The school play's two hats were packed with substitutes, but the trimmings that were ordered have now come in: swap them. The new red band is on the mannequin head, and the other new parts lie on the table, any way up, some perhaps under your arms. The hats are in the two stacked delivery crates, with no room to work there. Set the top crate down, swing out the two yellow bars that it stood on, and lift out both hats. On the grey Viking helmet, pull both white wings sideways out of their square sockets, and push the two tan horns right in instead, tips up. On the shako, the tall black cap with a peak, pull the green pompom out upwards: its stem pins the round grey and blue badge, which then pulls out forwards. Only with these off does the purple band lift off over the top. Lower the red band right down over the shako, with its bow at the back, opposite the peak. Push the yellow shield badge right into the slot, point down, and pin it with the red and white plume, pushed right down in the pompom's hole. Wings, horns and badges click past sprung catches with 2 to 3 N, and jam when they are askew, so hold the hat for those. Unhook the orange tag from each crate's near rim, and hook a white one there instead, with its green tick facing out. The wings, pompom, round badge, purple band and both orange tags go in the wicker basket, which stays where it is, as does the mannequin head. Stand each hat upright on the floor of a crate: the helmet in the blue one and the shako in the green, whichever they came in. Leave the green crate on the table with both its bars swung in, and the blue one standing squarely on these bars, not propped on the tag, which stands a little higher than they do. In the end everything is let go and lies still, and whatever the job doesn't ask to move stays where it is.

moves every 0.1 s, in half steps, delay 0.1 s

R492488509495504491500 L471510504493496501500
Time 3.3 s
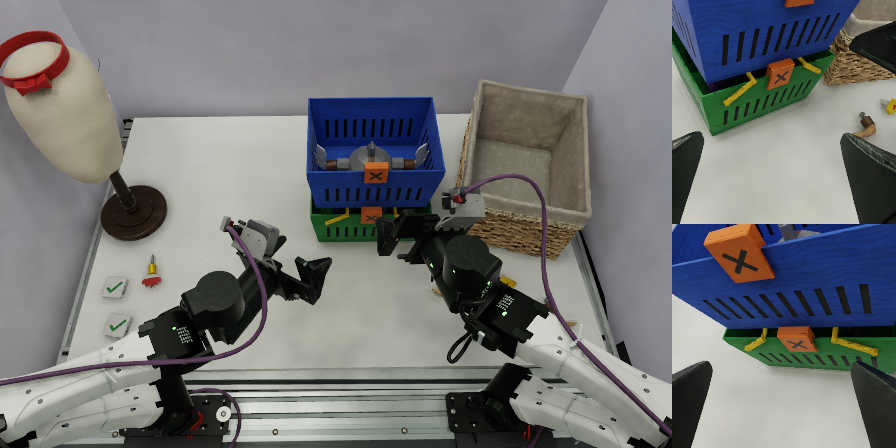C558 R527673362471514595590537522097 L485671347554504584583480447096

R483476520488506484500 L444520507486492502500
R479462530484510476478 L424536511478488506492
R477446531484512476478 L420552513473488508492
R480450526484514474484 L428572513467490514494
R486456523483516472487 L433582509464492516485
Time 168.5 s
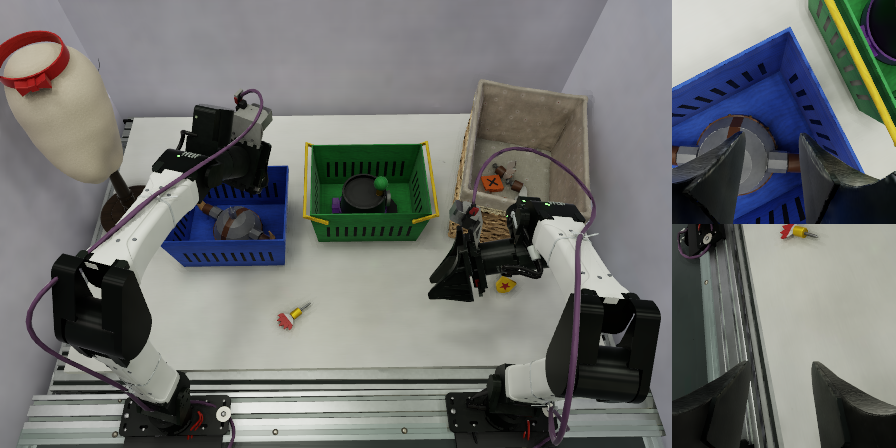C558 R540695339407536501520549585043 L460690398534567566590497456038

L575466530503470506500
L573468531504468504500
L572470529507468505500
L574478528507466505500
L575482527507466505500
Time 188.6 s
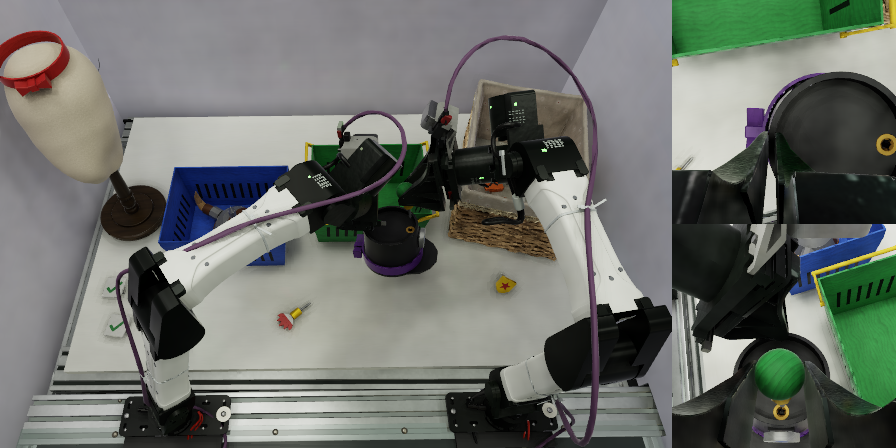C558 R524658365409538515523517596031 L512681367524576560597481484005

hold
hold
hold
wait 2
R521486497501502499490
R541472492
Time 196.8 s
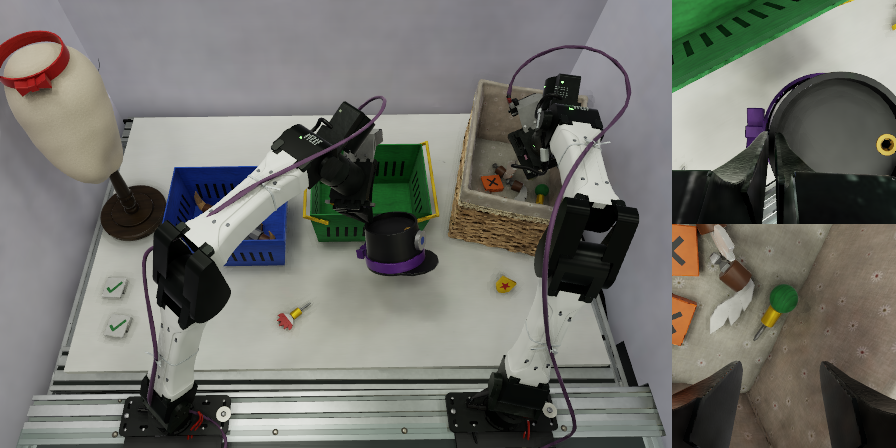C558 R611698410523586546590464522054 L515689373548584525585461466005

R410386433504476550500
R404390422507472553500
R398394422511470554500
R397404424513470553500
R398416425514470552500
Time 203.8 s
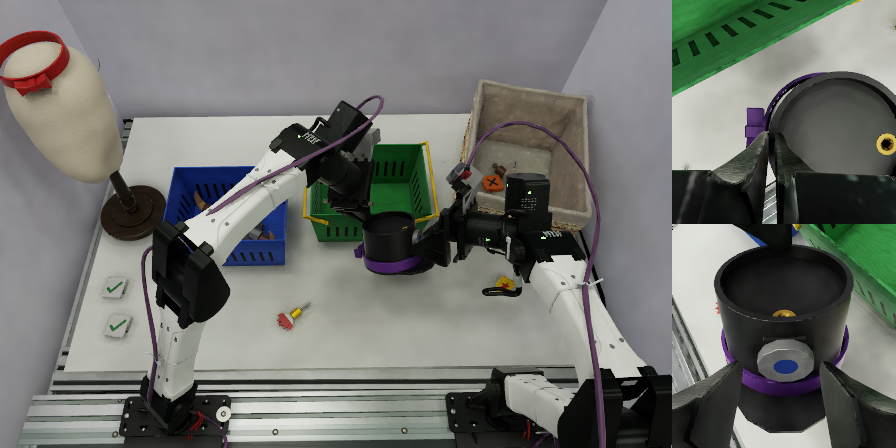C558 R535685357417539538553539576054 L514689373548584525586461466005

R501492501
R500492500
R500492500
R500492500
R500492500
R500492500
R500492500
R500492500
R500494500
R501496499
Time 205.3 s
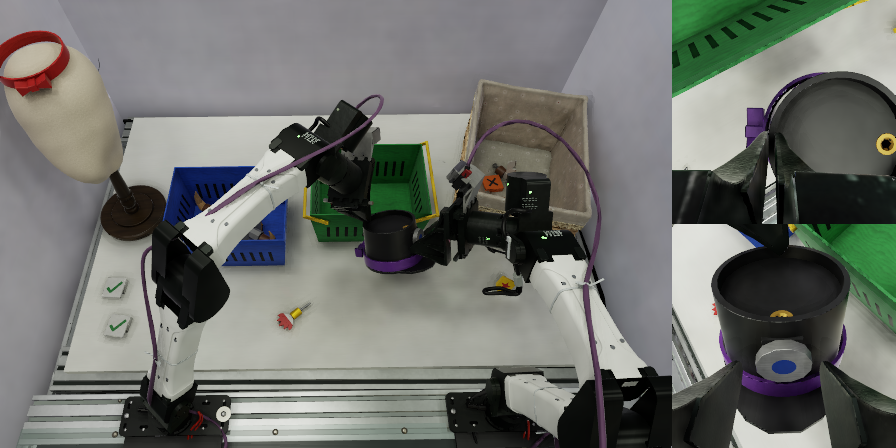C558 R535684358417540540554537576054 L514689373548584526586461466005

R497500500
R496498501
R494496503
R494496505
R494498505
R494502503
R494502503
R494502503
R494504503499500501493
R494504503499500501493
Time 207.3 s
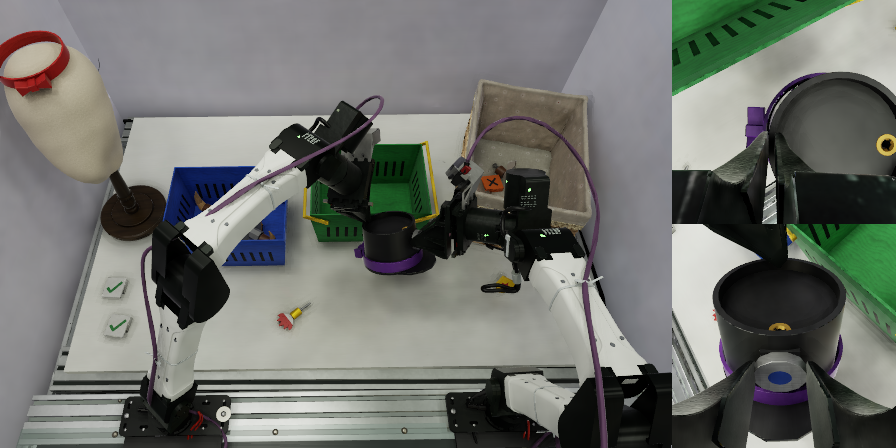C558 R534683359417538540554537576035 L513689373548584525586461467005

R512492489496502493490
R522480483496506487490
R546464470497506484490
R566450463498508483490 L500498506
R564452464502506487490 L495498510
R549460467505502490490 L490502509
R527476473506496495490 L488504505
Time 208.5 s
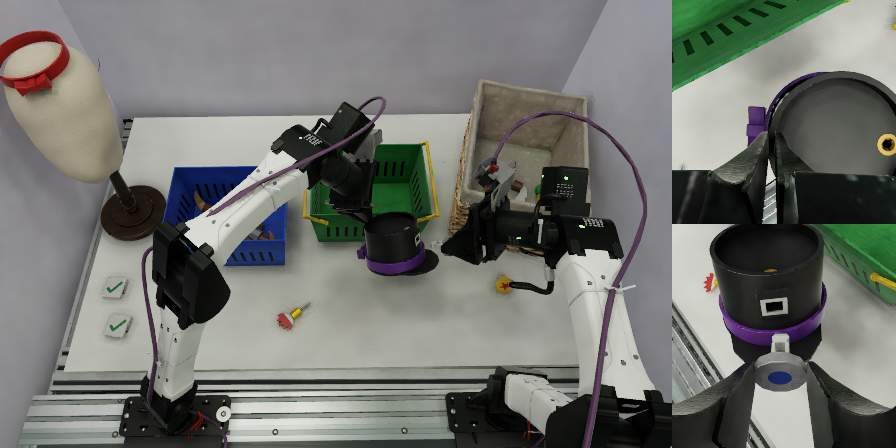C558 R547678353424549542562535570035 L514689372548584525586461466005

R499474490507492505490
R496476493507492505490
R496478496507494505490
R496478498507496505490 L501504499
R496478498507496505490 L503504500
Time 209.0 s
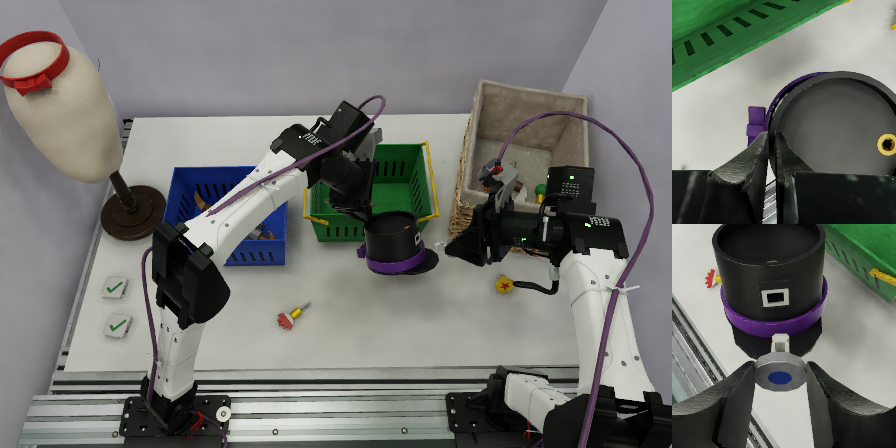C558 R548677352424549542561535571035 L514688373548584525585461466005

R497480500507496505490
R497484500505496503490
R499492499
hold
hold
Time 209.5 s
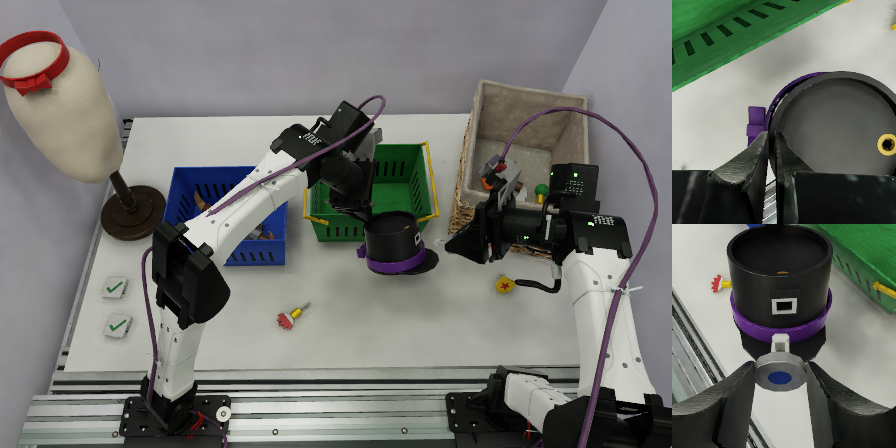C558 R547674352422546541559533574035 L514688373548584525585461466005

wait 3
R520502520505506493490
R539500538511510488490
R556500560514514482490 L509502489505496503496
R565502573514514480490 L517502480511492503496
R569504580514514474490 L521502473517488507496
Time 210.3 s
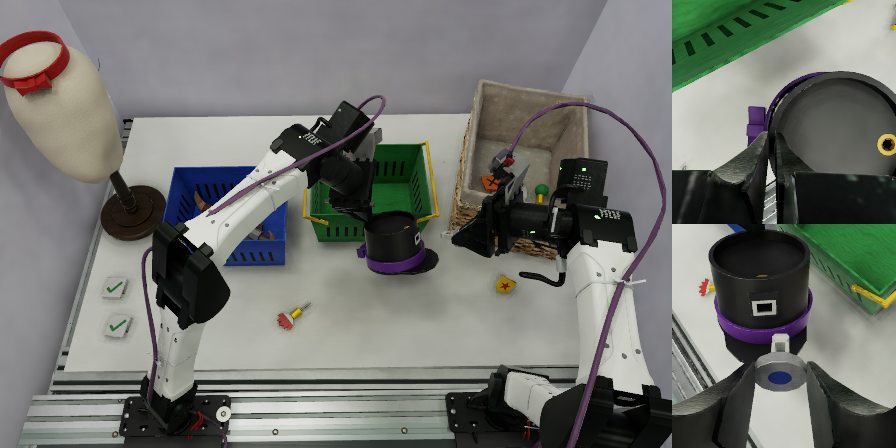C558 R551673356424546546562530572035 L514689373548584526586461466005

R553506562513512478490 L517498471515490505496
R555504564513512475490 L523494466518488505496
R560502567514512474490 L527494470524482506496
R572498583516514473490 L530506468528478510496
R561504569513512475490 L523504474524480508496
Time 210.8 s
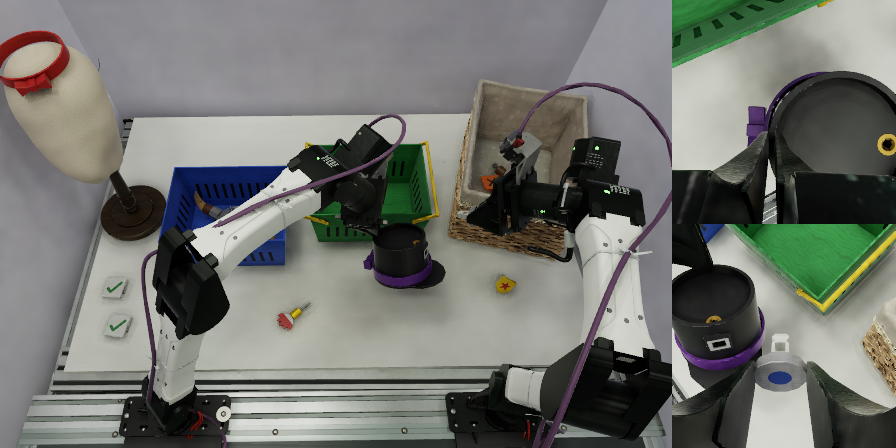C558 R560673367430550551568521571035 L519694367541585534590470468005

R563506567511514477490 L524502473525480507496
R564504569513514475490 L520498477528476507496
R571498582514516471490 L523498474532472509496
R561502569513514475490 L512490484528476507496
R566504570511516474490 L520492477529476506496
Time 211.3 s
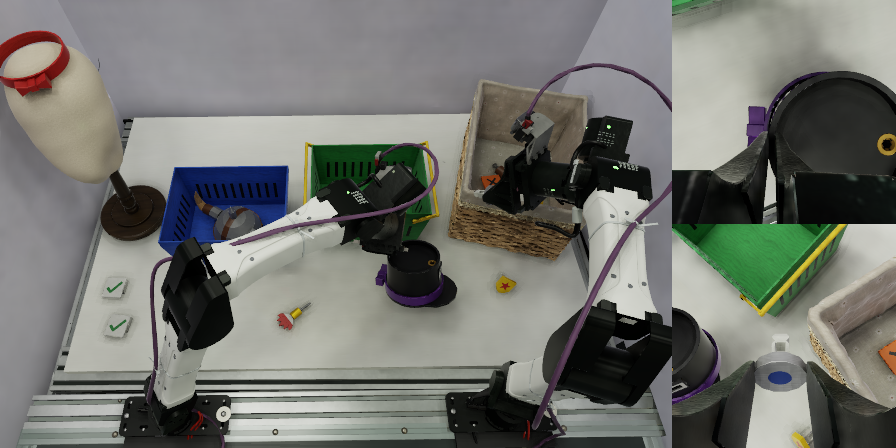C558 R569673379438554557573512567035 L526698359531583546594480471005

R570504572511516474490 L517500480529474509496
R579500582513518472490 L518508476533472513496
R567500569513516475490 L511512485528474513496
R569504567511516474490 L514522482526476514496
R570504569511516474490 L512522486526474514496
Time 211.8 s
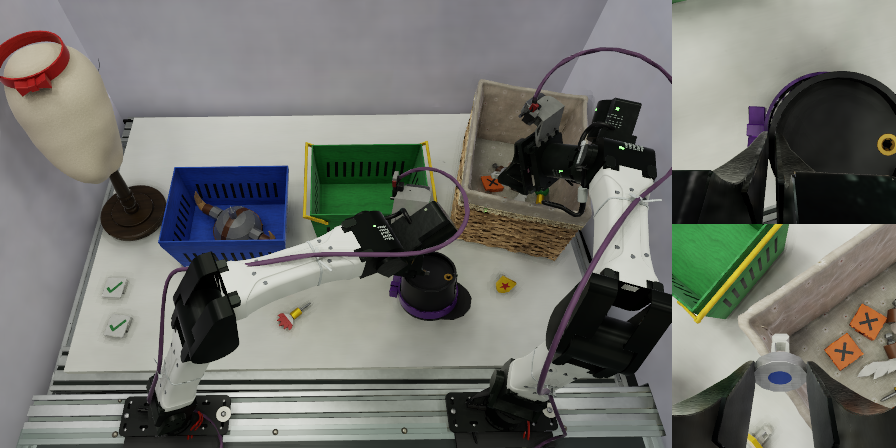C558 R579675390447557562578503563035 L532699352525577558596487476005

R580502584513518470490 L514516485530472516496
R569504567511518474490 L506506495528476513496
R570510566510518472490 L500510494523480511496
R576510566512520471490 L490516501521482511496
R586510581513522467490 L487520506521482511496
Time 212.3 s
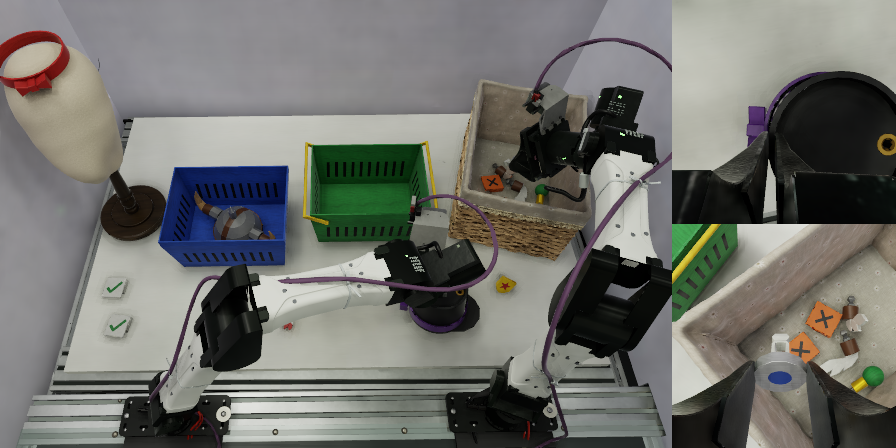C558 R587677400456560567581494559035 L537703347516573566598494483005

R574510568512520471490 L487516509519486510496
R573520563512522471490 L485520511516488509496
R574526562512524468490 L487520506515492508496
R583532571513526464490 L485526508514492506496
R569530559510524469490 L484526509514492509496
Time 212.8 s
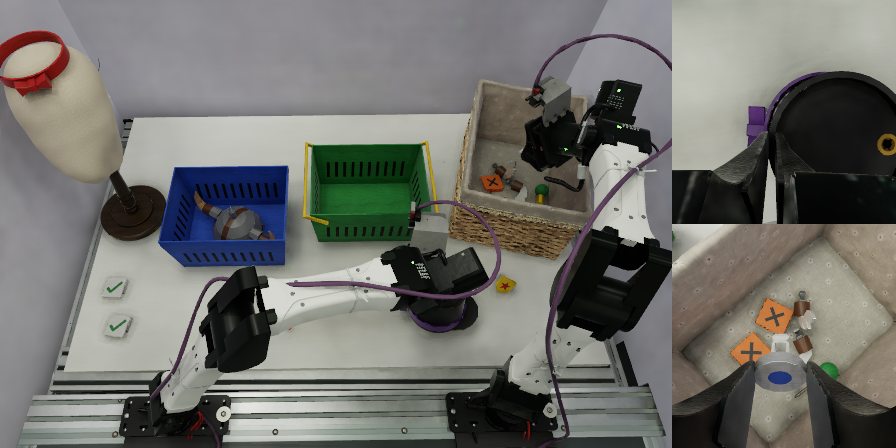C558 R597682410469563572584482552035 L537706347513571569599495487005

R561548547509524471490 L483526508514494509496
R549560537509524471490 L485522508514494506496
R543578534509524468490 L485528508514494506496
R534558529509520474490 L484522506512494508496
R528556537510516478490 L487516506514494506496
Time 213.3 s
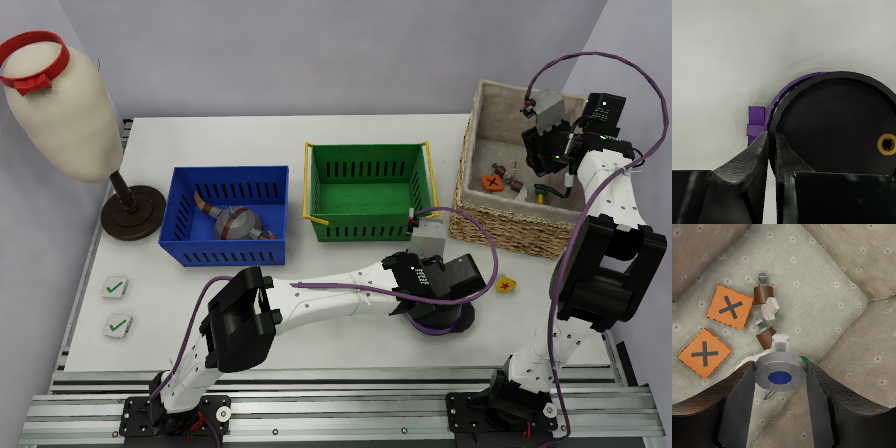C558 R605694415483566573585472544035 L537711347512571569599496487005

R526556541510514481490 L488514508514494506496
R523574541507514483490 L485518508514494506496
R517566531504512486490 L484518506512494508496
R515562532505510488490 L483518505512494508496
R518548532508510488490 L484516506512494508496
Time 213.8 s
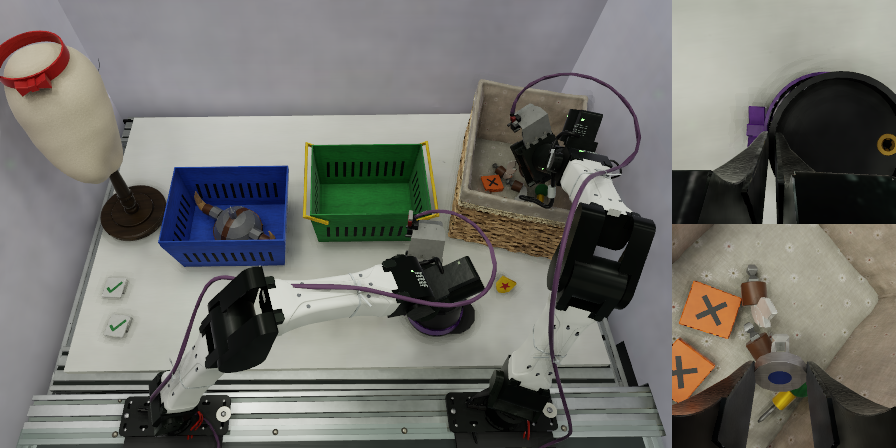C558 R606707418489567573585468542035 L537712347513571569599495487005

R519542536509508486490 L484516506512494508496
R515544532506508489490 L481516506514494509496
R511538525505508488490 L481514506514494509496
R510530520506508489490 L481514506512494511496
R512522519506508489490 L480514505511494509496
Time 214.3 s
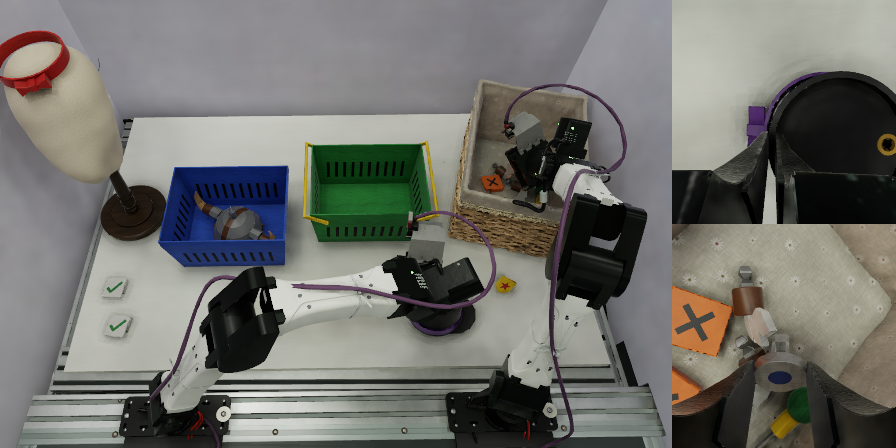C558 R607716422491567574585466541035 L537713348513570570599494487005

R512520519506508489490 L480514505511494509496
R512522516505508490490 L480514505509494510496
R511522515505508490490 L480512505507496510496
R511520515505506490490 L481512506502496509496
R508522512502506490490 L484512503500498508496
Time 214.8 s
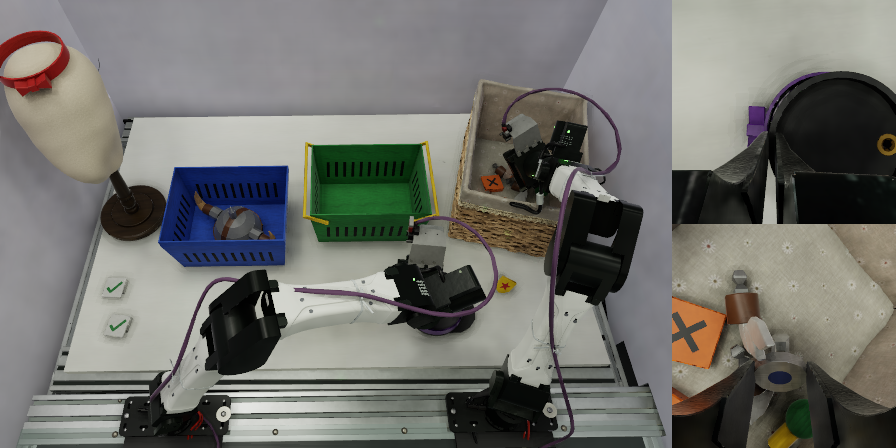C558 R608718424492566575584465540035 L537713347512567573599495488005

R508520509502506490490 L484512501500500508496
R507520505500508492490 L487510501500500508496
R504520502499508493490 L487510501498500507522
R503520500497508494490 L489510499498500507522
R503520500497508494490 L490510498497500505519
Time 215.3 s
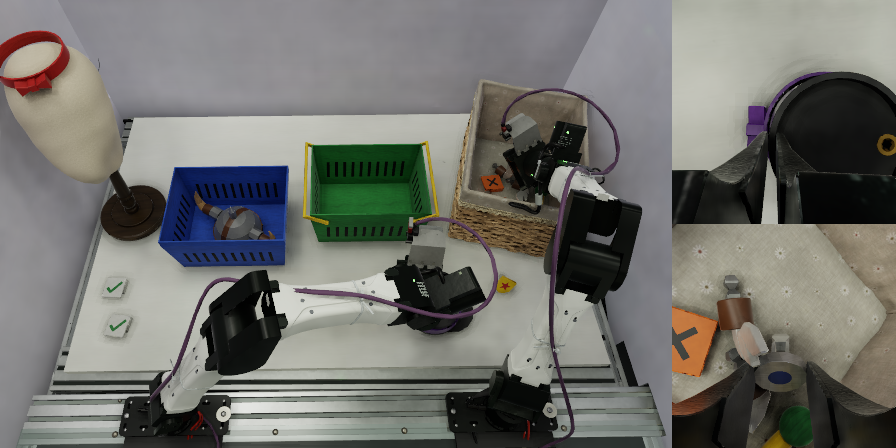C558 R609719426493564576584462540035 L536714347510567574599497489015

R501520499499506496490 L497504500
R502518496497504497490
R500516492
R502508496
R504496499
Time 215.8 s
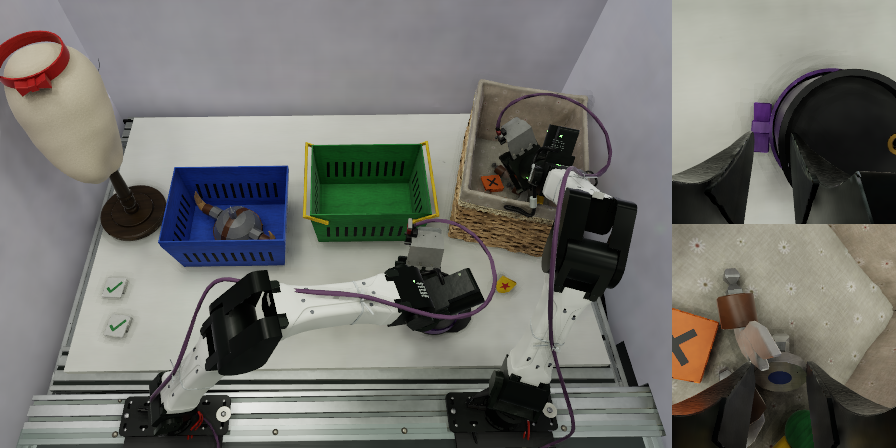C558 R609722426496565576583460539035 L536714347509567574599499489025

R504496499
R504496499
R504496499
R504496499
R503496497
R503496497
R501496499
R501496499
R501496499
R501496499
R501496499
R501496499
R501496499500502500524 L500486497
R501496499500502500524 L500470494
R499474490500500503523 L499452493
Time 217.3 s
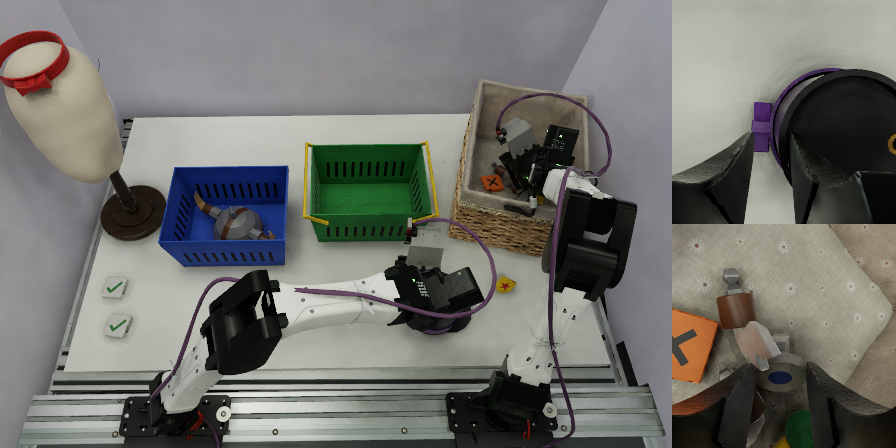C558 R609722426496565576583460538045 L535714347509568573599499489025

R497448484 L503436489
R493416474504498504500 L505410488505500493500
R486386469507498505500 L505392485508500491500
R490380477511496503500 L492382488508500488500
R488390484513496502500 L478376490511498485500
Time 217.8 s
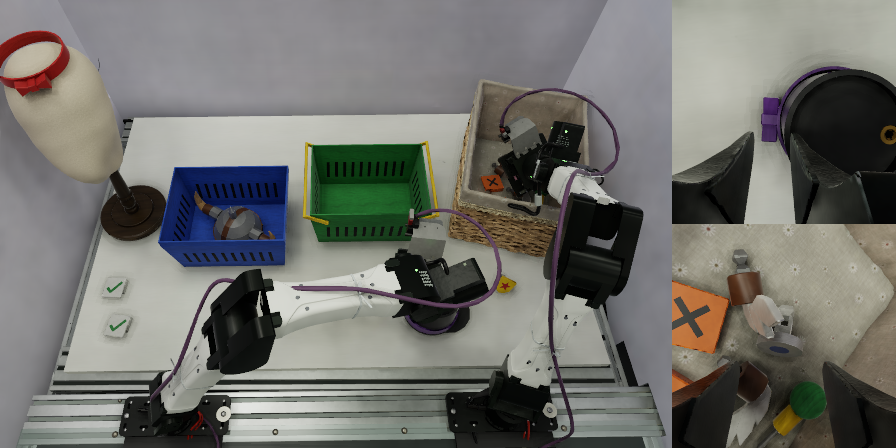C558 R608716421497568573585463538058 L534707347506570571599502490025

R488412489513494502500 L463370495512498484500
R487438498510494502500 L473374494514498480500
R487452504510494502500 L462372502517496480500
R488456511511494501500 L447382510518494481500
R491458514513494502500 L430390515519492485500
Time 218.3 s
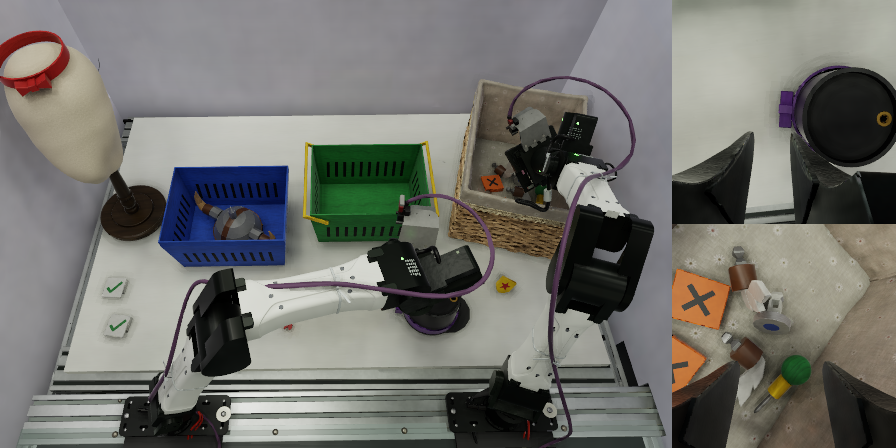C558 R608707417497568573585463537058 L528695345507569572600500490025

R494456514514494501500 L437408516519492488500
R495454515514494501500 L434410519520492490506
R491454516514492501500 L429416520522492491506
R492456515513494499500 L418422522522492494505
R495464515511494501500 L409414525523492493507
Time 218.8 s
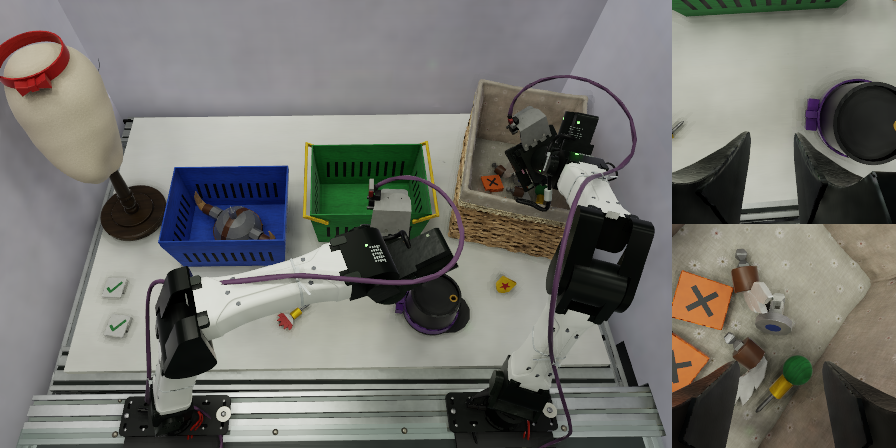C558 R608706417496567574585464538058 L516686347505567574600498495031

R498478510507496499500 L409408528526492493507
R500494506 L414410526526492493505
R500504503 L414414526526492493508
R503506503 L414420526524492494507
R504506502 L412426525524492497505
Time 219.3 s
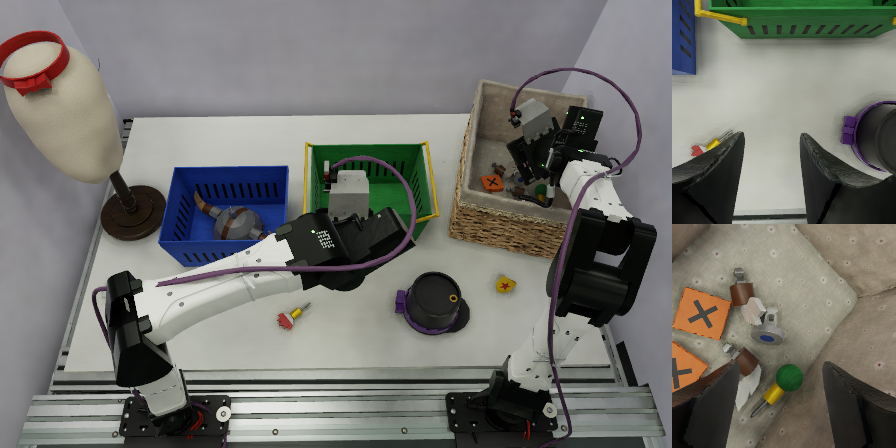C558 R607701418494564577585463538058 L500677351501563578600498500041

R503506503 L415422525526492496508
R501504501 L414422524526492496508
R501506501 L415426525526492496506
R503506500 L414424526526490496508
R503506500 L414424526526490496507
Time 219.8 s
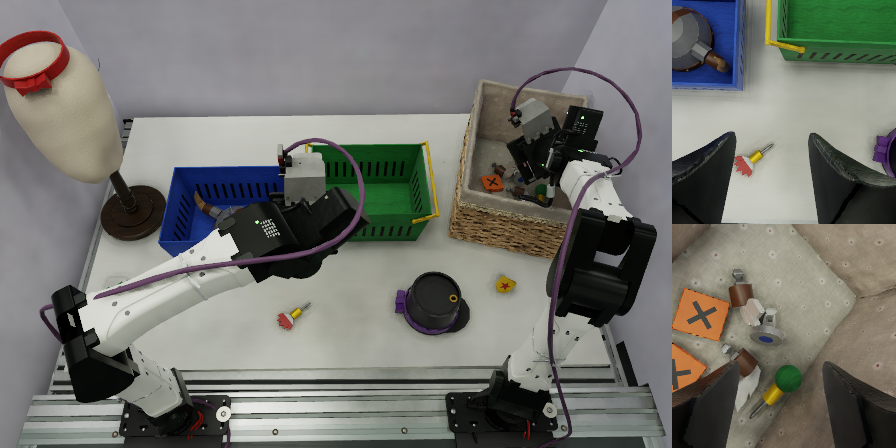C558 R607701419494564577585462538058 L483669355496559581600500505052

R501508499 L419426527524492497505
R501508499 L418428525526492499507
R501508499 L418430525526492499507
R501508499 L422432524524494497505
R501508499 L422430524524494497507
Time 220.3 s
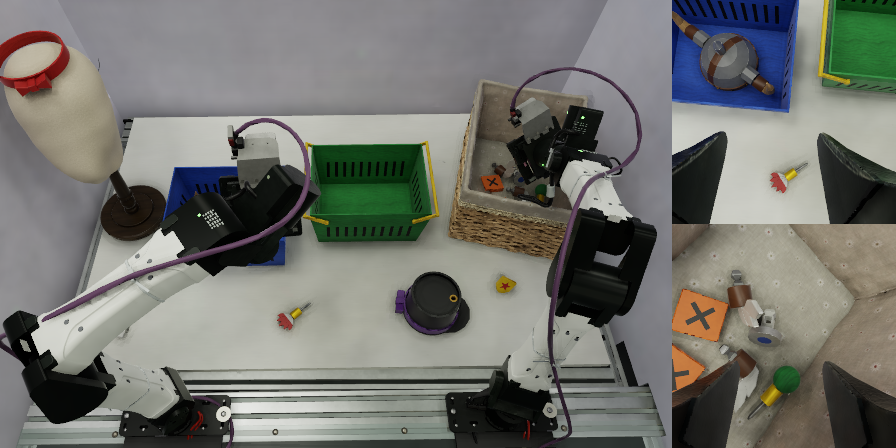C558 R607701419494563577584462538058 L467661359489554584599501512063

R499508499 L422430524524496497506
R500508500 L431434522521498497505
R501508499 L432436523521498497505
R501508499 L433434525521500497505
R501506499 L439434525521500497500
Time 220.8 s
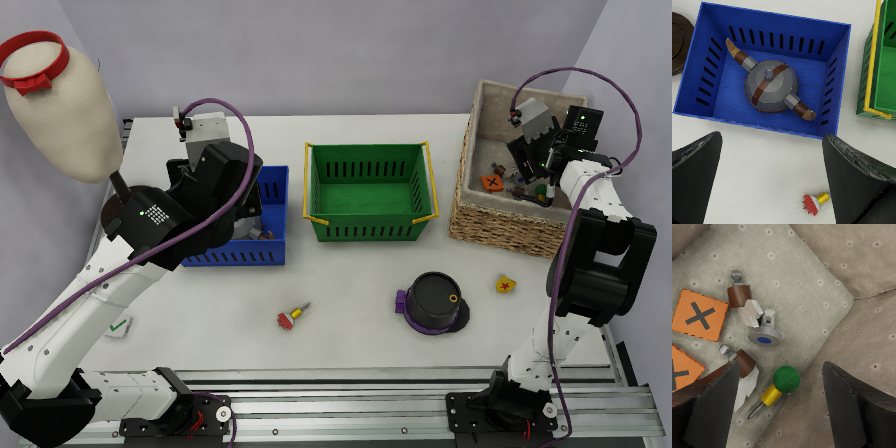C558 R607701419494563577584462538058 L449654363482549585598503520072

R499506499 L438432526521502497500
R501506499 L439428528524502497500
R501506499 L440424529526502496500
R501506499 L440414529529502496500
R499506499 L440404526531504496500
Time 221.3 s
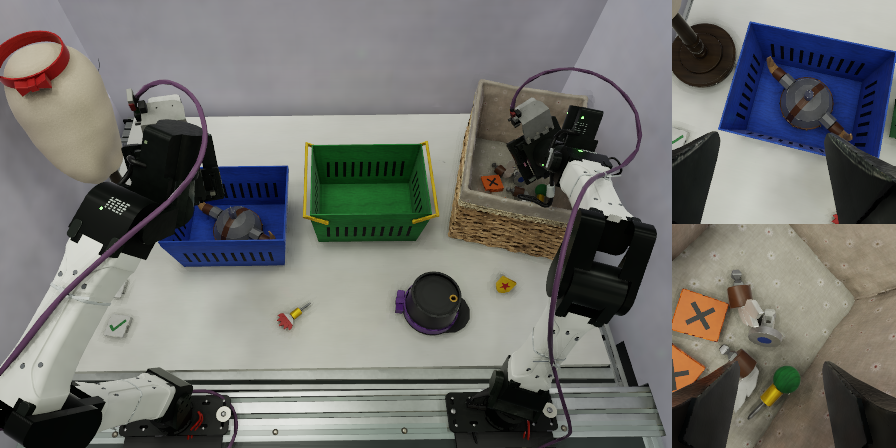C558 R607701419494563577584462538058 L433651368475549583596505526074

L440394526534504496500
L439390528536504495500
L439392528537506496500
L440394529536506498500
L442398534534506502500
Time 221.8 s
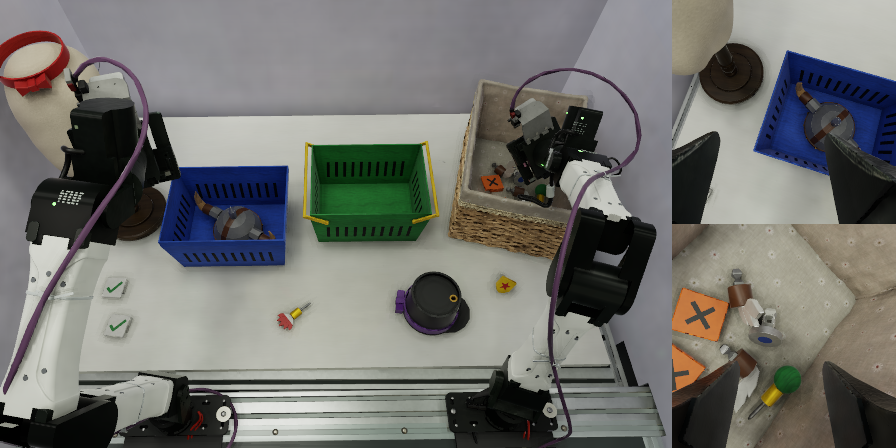C558 R607702419494564577584462538058 L417643371470545584595502533074

L444398537532506503500
L443398538534506505500
L440398538535506506500
L440396538536506508500
L441394539535506509500
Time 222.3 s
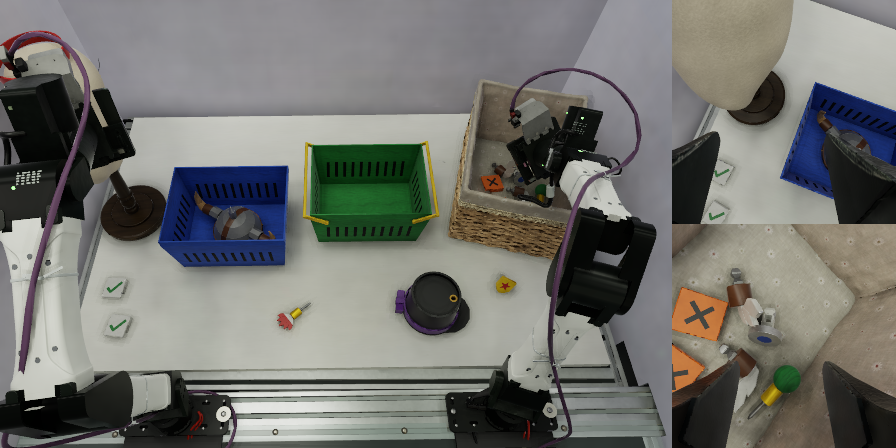C558 R607702419495564577584462538058 L401636376466543584593498538074

L444394542536506510500
L450396540535506512500
L458404535532506512500
L469406531532506512500
L483412523530508513500
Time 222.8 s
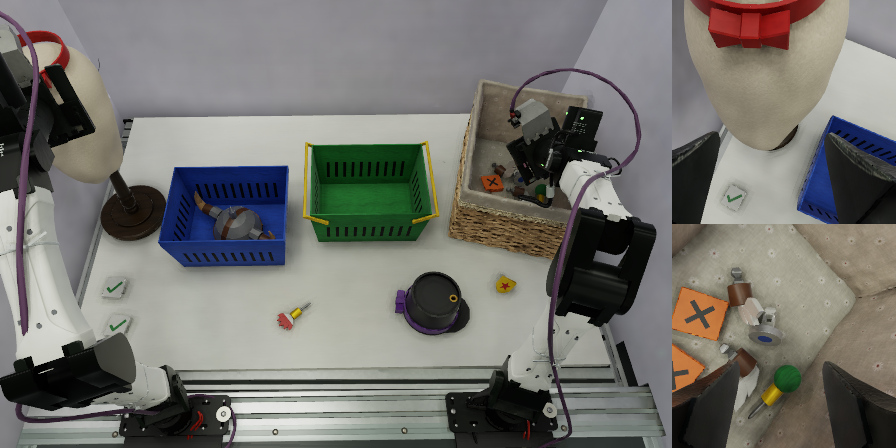C558 R607702419495564577584462538058 L387631382464539585591495541074

L490420522529508514500
L493422522527508516500
L493422525527506516500
L492422524527504516500
L493424522527504516500
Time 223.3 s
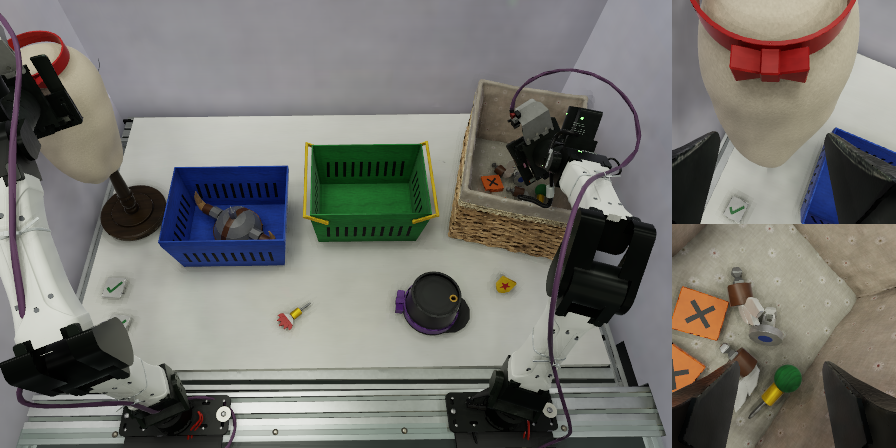C558 R607702419495564577584462538058 L383629385465538586591494540074

L493422519527504516500
L492420521530504516500
L495420518530504516500
L499422514527504516500
L505424512527504516500
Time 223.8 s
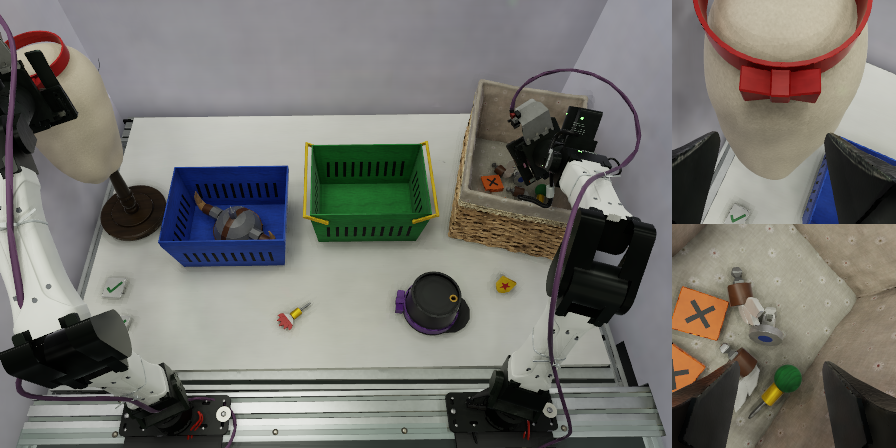C558 R607702419495564577584462538058 L380629387464537586591493541074

L507426510526506514500
L505426509526506514500
L507426507525506516500
L505430506523504514500
L504438504522502513500
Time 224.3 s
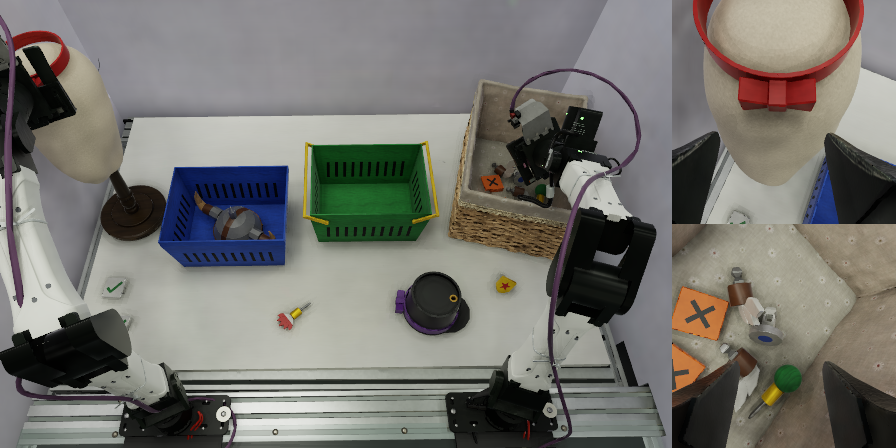C558 R607702419495564577584462538058 L380627388465533587592494539074

L505456503516502509500
L506470500511502506500
L506484497505500503500
L503496497
L501506501
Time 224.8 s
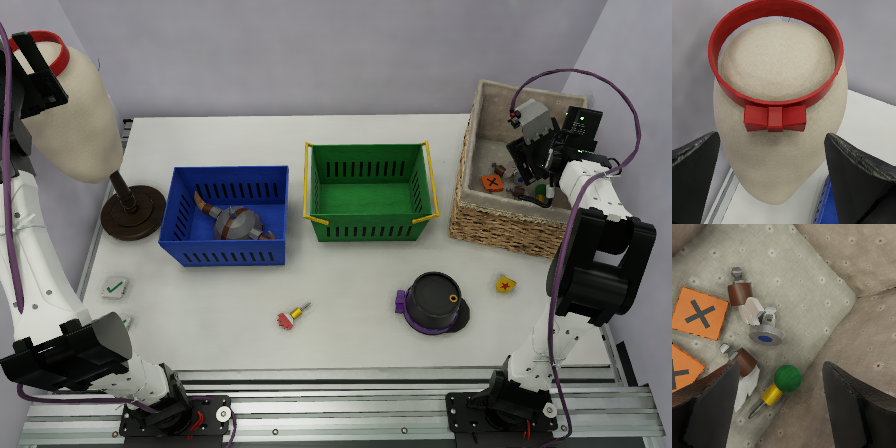C558 R607702419495564577584462538058 L380619388464523590592495538074

L499512501
L499510501
L499510501
L499510501
L499510501
L500510500
L501510501
L500510500
L500510503
L499508501
L499506501
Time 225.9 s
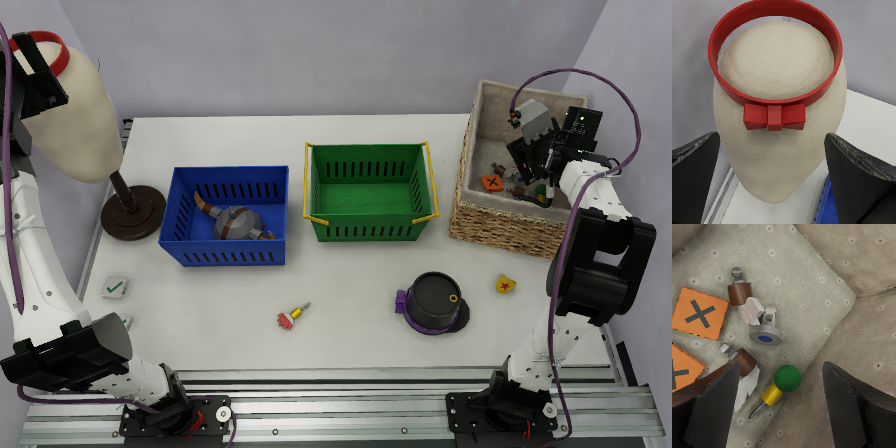C558 R607702419495564577584462538058 L380619388464523590592495538074

L499506501
L500504503
L500504503
L500504503
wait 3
R496472501 L495506512503500500500
R490446504 L490510522508500500500
R482418500 L490512528508500500500
R476390503503498497500 L491504526508500500500
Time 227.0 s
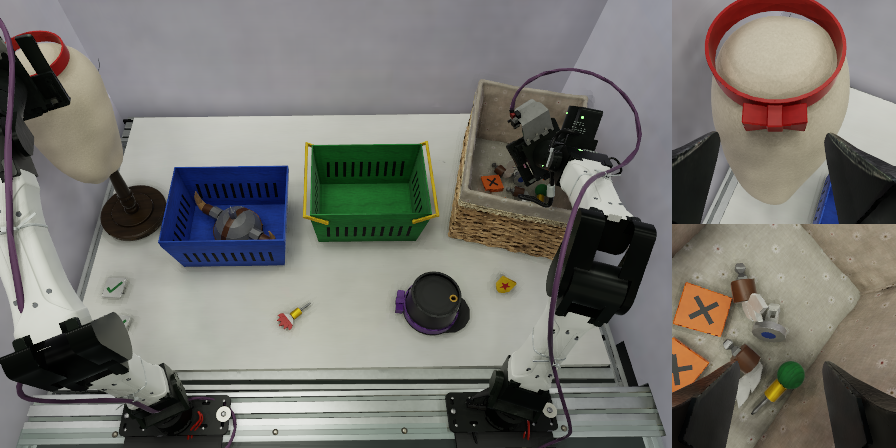C558 R607701418494565575585463538058 L380623390464525590592495539074

R463384498 L495482518511500503500
R464406492 L496476514512500505500
R453412478500496497500 L496482514508500503500
R447414467497496497500 L495486512507500502500
R437408463496494496500 L495490515507500502500
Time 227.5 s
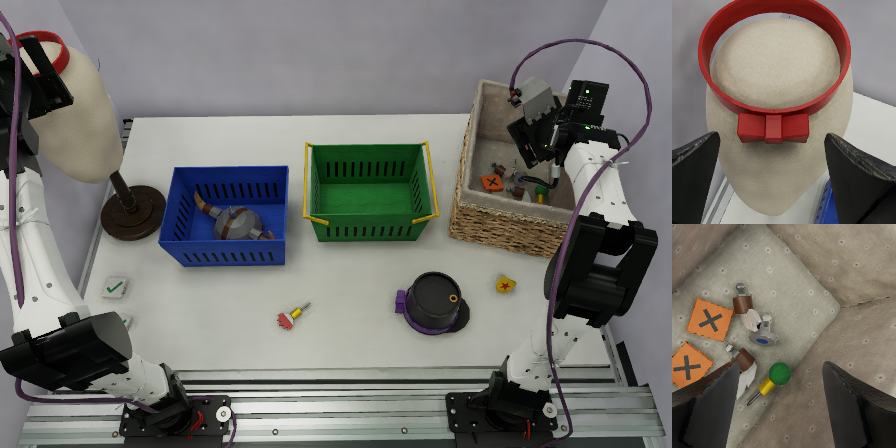C558 R603688418494566575583462540058 L379624392464524590592494539074

R442410469499496496500 L495488512507500502500
R438418461497494494500 L497482508508500503500
R435434451495494494500 L498482507508500503500
R427442442492492494500 L498484504507500502500
R440450454496494496500 L498484504507500502500
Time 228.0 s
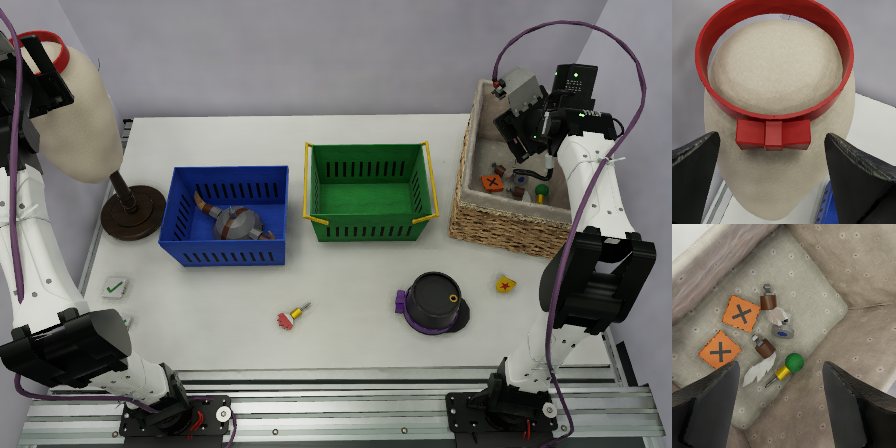C558 R592678413492569572579461547058 L378624393464524590592494539074

R440450451495494494500 L498486504507500502500
R439456450495496494500 L498486504
R428460444492494494500 L500490503
R420466438489490494500 L500496500
R420470435489490494500
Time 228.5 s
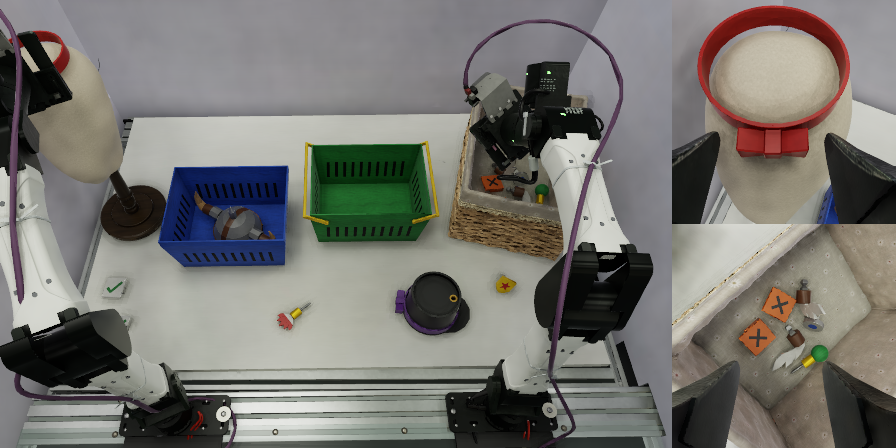C558 R578675405489575566574462555058 L378622394463521591592494539074

R426476432488492492500
R426484432488492492506 L500504497497500500483
R427490431486492491506 L500502497497500500483
R430496431486492491505 L502500496499500501487
R455496447489496494500
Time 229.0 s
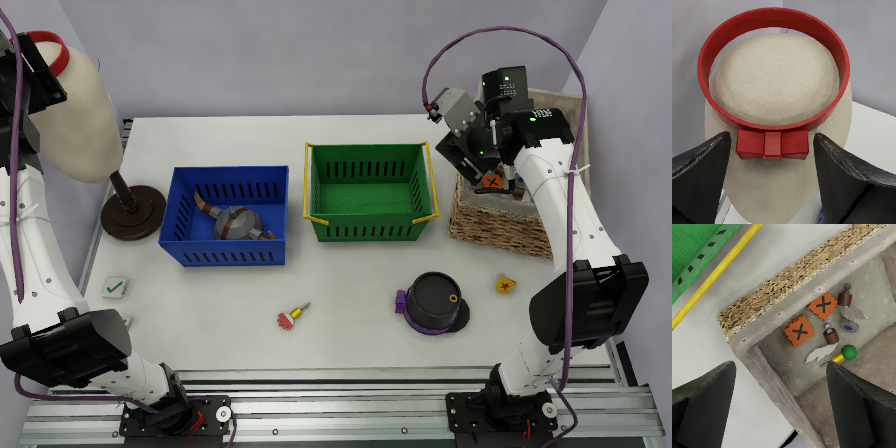C558 R562675395487581558566464566063 L378622394463521591592494539058

R458504444488496492500 L500500497500500500460
R457508440488496492500 L500500497499500499460
R443514430485492489500 L501500499499500499460
R452508441488494492500 L500500497500500500460
R456510442488494492500 L500490497501500501460
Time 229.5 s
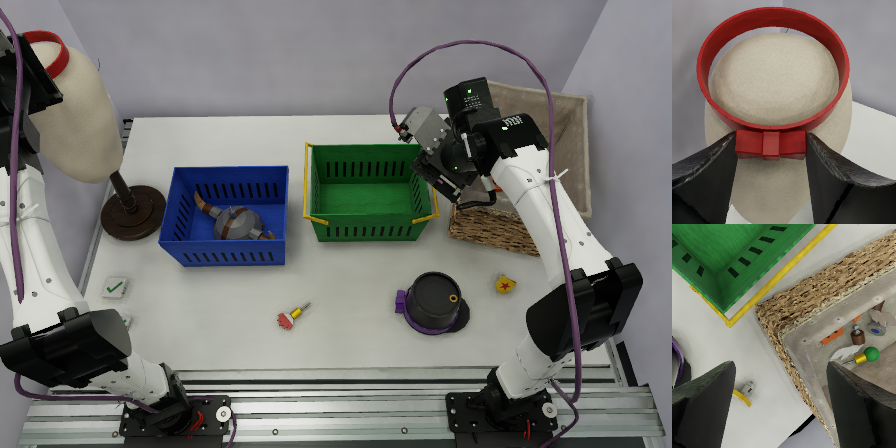C558 R551677386486586550558466574064 L378622394463521591592494539046

R459516440486496491500 L500478497504500502460
R450522429484492491500 L501468499505500503490
R458514441488494492500 L501468499505500503490
R462518440485494492500 L500460500508500503490
R468524440485494489500 L500460503508500503490
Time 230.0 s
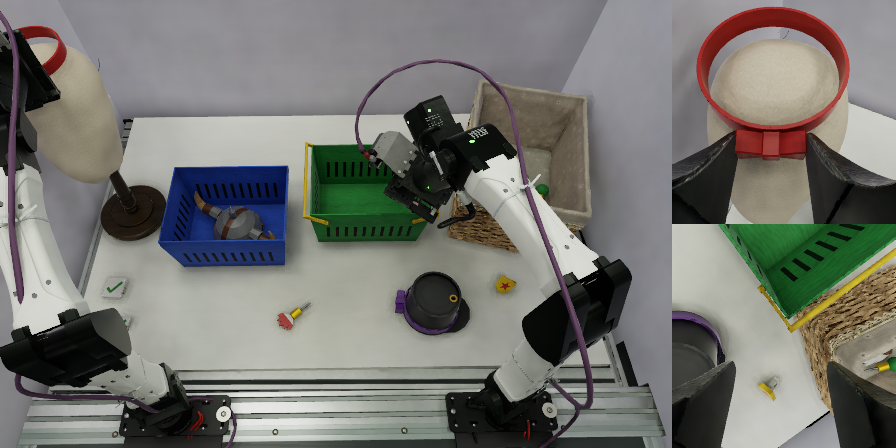C558 R540681376486590541551470581064 L378620393463519591592494539046

R459534430481490488500 L498456504508500503490
R465528440484490488500 L498464504508500503490
R469534442482490489500 L498476504505500503490
R473544443481490488500 L498488504
R468560435477486483500 L498490504
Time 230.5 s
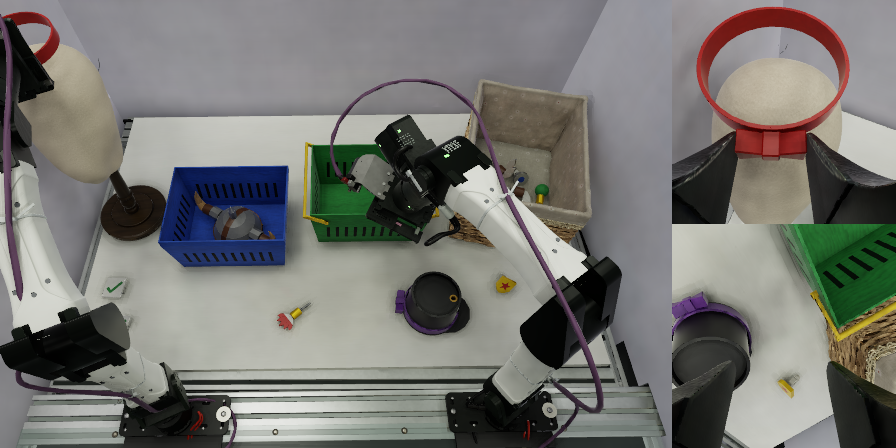C558 R532686367487593533542475587064 L378615394463516592592494538046

R473548443480488486500 L498490504
R478554445478488485500 L498488504
R485564444475486484500 L500488503
R485572438473484482500 L499490501
R491584439470480481500 L500494500
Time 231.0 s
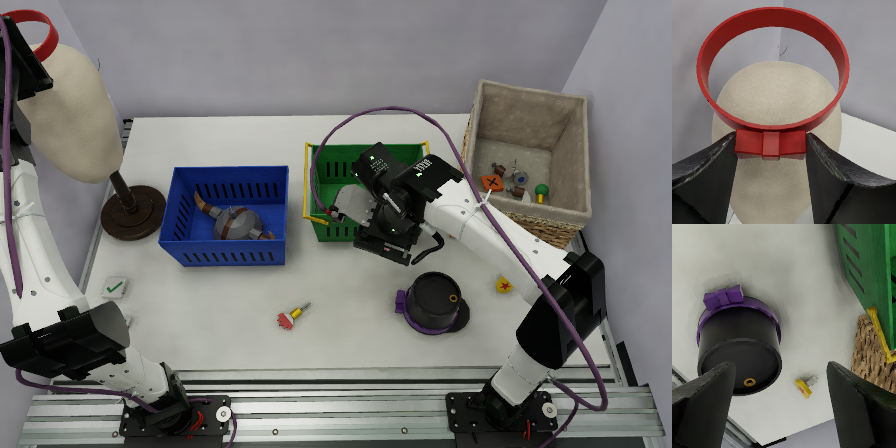C558 R528695358492597522532482593064 L378614394463515592592494538046

R496586442471480483500
R503588446471478486500
R506580459478480490500
R503568470482480495500
R503558479486484496500
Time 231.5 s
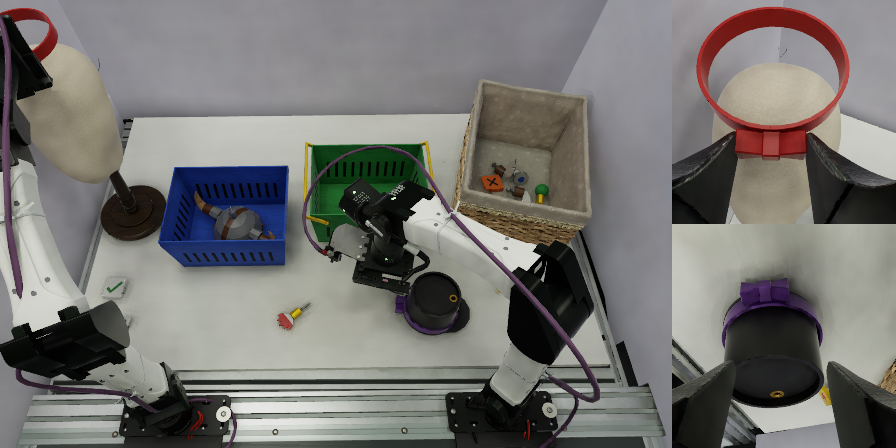C558 R529710348501600506522494597064 L378614394463515592592494538046

R501546486489486497500
R499540490490488498500
R499536490490490498500
R499532490492492500500
R502530490493492498500
